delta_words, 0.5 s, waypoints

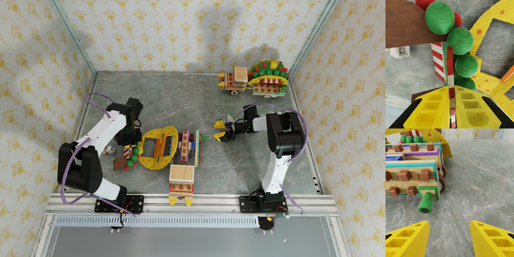R 122 902 497, -95 32 5, 6 2 100, 47. L -267 849 399, -15 99 -3, 97 15 16, 5. Camera 954, 1 87 49, 100 -1 0

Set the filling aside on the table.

R right 0 close 1 L left 1 up 49 away 6 tipright 1 close 5
